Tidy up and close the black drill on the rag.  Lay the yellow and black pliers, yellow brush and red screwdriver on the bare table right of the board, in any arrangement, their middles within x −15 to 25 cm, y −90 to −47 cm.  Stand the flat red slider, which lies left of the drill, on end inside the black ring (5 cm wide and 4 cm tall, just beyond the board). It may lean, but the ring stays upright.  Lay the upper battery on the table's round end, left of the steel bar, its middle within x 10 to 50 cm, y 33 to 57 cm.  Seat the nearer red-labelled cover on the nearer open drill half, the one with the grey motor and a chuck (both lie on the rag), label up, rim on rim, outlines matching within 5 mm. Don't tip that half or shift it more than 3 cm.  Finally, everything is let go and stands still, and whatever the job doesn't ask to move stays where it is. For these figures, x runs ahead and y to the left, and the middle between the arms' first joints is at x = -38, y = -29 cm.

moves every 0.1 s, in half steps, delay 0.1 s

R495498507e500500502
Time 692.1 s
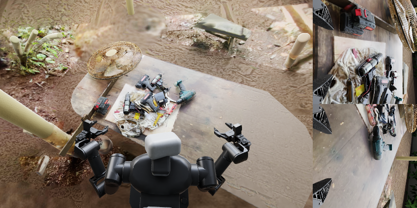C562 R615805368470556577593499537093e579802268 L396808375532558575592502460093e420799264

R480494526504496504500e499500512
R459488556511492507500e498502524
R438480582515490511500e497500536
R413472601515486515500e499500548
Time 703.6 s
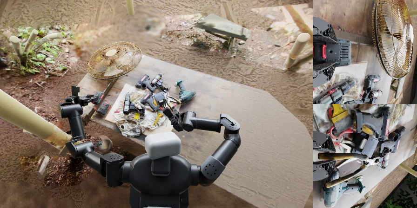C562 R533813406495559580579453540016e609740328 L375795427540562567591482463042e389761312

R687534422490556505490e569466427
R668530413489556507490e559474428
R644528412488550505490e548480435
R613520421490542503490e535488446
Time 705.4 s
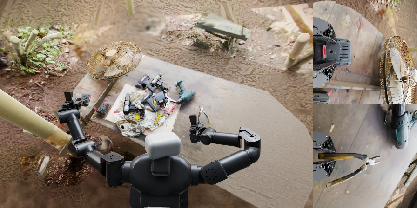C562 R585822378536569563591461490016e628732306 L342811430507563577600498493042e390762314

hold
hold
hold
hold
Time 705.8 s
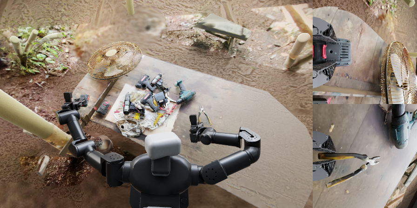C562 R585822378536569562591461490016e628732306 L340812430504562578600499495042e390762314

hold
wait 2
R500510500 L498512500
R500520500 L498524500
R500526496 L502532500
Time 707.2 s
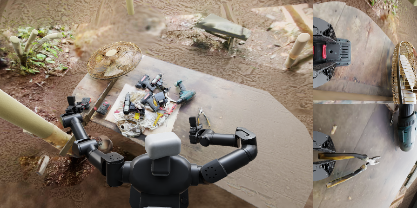C562 R585831379536569563592462490016e626736309 L340825430503562578600500496042e393764316

R500516496 L500512504
R498512496498500500517 L502508504500500500516
R498506496498500500517e495496509 L502502502500500500516
R498504498500500500514 L502502500500500500513
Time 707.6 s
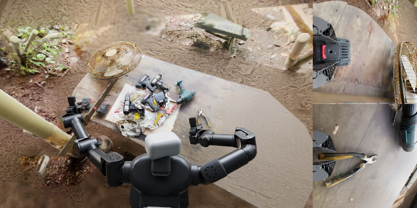C562 R585833379536569563592462490022e626737309 L340826430503562579600500496047e394763318

R498506496498500500505 L502504498500500500506
R497506494 L502506496
R498504496 L502508496
R498504496 L502508496
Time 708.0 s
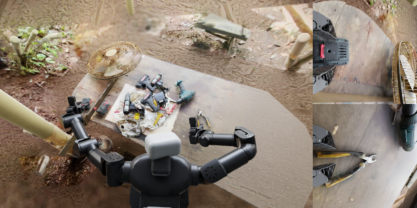C562 R585833379536569563592462489031e625736310 L340826431503561579600500496057e394764317

R498504496 L500508496
R498482496 L500484498e496498496
R498460496 L502462498
R494448505502500502520 L502448500498502500500
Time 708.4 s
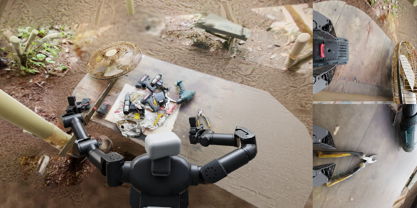C562 R585831378536570562592462490031e626735310 L340824431503561579600500496057e393764316

R491450509500502504520 L506454499498504502500
R485452513498504504515 L513452505498506502500
R480450518500502504506 L517456506498506502500
R485470513 L509474505
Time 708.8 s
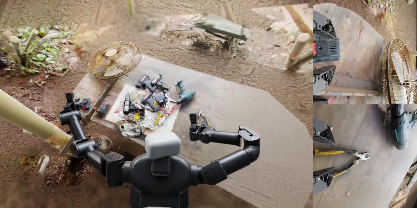C562 R583822379535571561592463489050e627731308 L342814431505562579600500493057e391763314

R494488505 L504494500
L502508496
L500508496
L500508496
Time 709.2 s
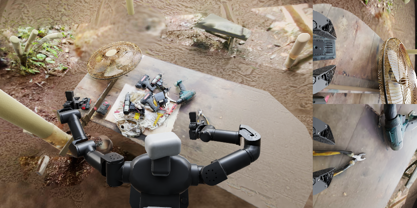C562 R581818381534571562593465489051e627730308 L343810432505561579600502492057e391763314

L500506496
L500504496
L500506496
L500506498
L502506498
L502504498
L502504498
L500506498
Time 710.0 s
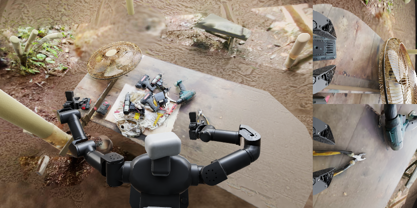C562 R581818381534571562593464489051e627730308 L343810432505561579600502492057e391763314

L500506498
L502504498
L502504498
L500506498
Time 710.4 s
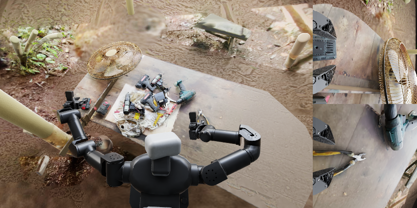C562 R581818381534571562593464489051e627730308 L343810432505561579600502492057e391763314

L500506496
L500504498
L502504498
L500504498
L500506498
L500506498
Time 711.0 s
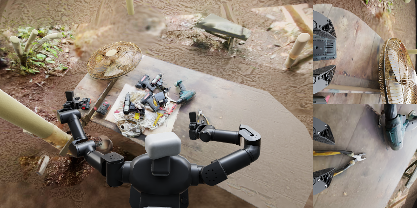C562 R581818381534571562593464489051e627729308 L343810432505562579600502492057e391763314

hold
hold
R496502504e495500509
R484502518498504502500e484500526
R463502536499508506500e469500549
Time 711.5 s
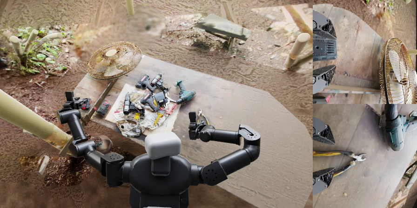C562 R581819381535572561593465489051e625729310 L343811432505562578600501492057e391763314

R439500554499510512500e452500569
R415504560497512514500e435502581
R388502563498514518500e418506588
R363502555496516522500e402510588
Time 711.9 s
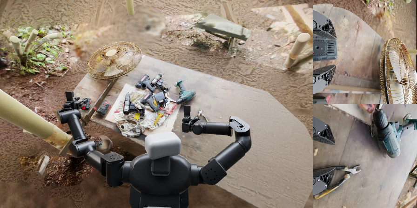C562 R567820391533576556594473481051e614730324 L343811432505562578600501492057e391763314

R345502543494520525500e391514583
R330504526491520527500e382518572
R324504505487520527500e379520558
R328502488486520525500e384520543
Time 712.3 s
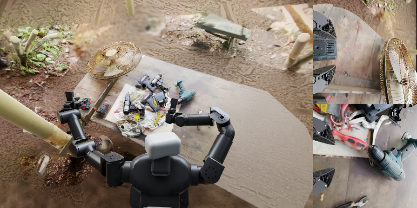C562 R534821398526585545594488468051e592732340 L343811432505562578600501492057e391763314

R341502475484516524500e392518530
R364502467484514522500e411516519
R399498472490512517500e433512510
R438498480493506509500e458508504
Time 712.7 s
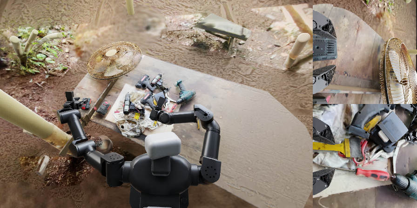C562 R505821392517593533591498458051e573735346 L343811432505562578600501492057e391763314

R475500492e482504502
R494500501
hold
hold
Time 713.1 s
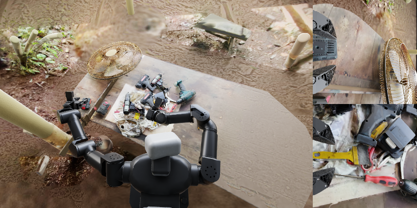C562 R499821390515594530590500456051e568736346 L343811432505562578600501492057e391763314

hold
L506498501498502500500e500498502
L523492510498508504500e503496506
L544484524497518510500e503494510
L569478532495526515500e506490516
L590472538494534517500e506488518
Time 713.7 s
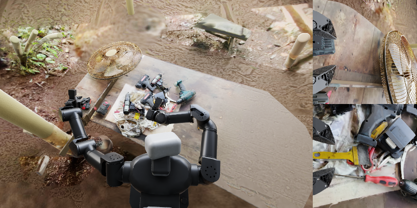C562 R499821390515594530590500456051e568736346 L348810434508564577599504486057e391762315

L606474536492540521500e508484521
L618478531490546525500e508484521
L628486520487550527500e508482521
L632494509483550530500e508480523
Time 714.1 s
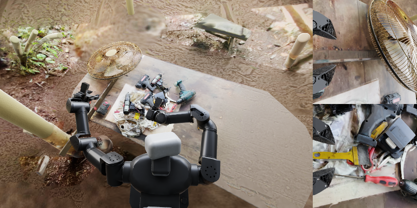C562 R499821390515594530590500456051e568736346 L372806441521572566587517454057e393759320

L630502496481552532500e508478523
L623512480479554534500e508478521
L609522465477552536500e506478520
L594530453475548535500e506478518
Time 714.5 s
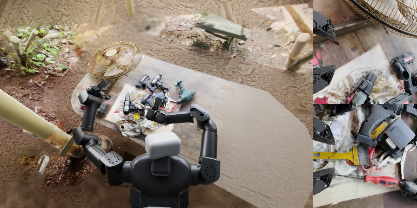C562 R499821390515594530590500456051e568736346 L398807438524586546559524423057e395755325

L577534442473546535500e506476518
L558536436471542535500e506478516
L542536434473538535500e505478514
L528534433475534533500e503480510
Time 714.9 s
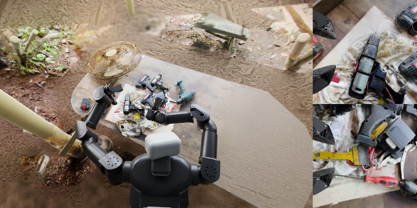C562 R499821390515594530590500456051e568736346 L413814426512597521526517405057e396750328

L514532434475530529500e501482508
L503526443478524524500e501486506
L498520454484518522500e500488504
L497514464487512515500e498492502
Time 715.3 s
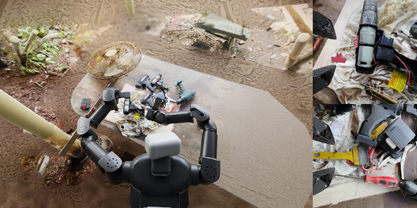C562 R499821390515594530590500456051e568736346 L416820414495600504505504400057e397747329

L496508478493508509500e498494500
L497502492e498498498
hold
hold
